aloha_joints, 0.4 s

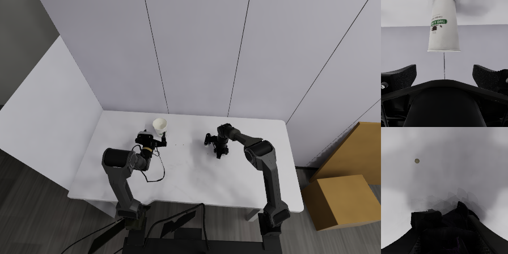R joints 28 127 -88 -1 51 -51, 378 -100 19, 3 3 -100, 98 -21 2, 37. L joints -7 102 -24 1 -60 0, 403 260 156, 96 -10 -27, 11 99 0, 99. Camera -190 27 1077, 57 4 -82, 4 -100 -2
[-0.125, 1.778, -0.424, 0.010, -1.053, 0.002, 0.99, 0.482, 2.211, -1.528, -0.015, 0.883, -0.882, 0.37]

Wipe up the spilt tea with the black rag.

[-0.125, 1.778, -0.424, 0.010, -1.053, 0.002, 1.00, 0.597, 2.222, -1.626, -0.029, 0.907, -0.786, 0.34]
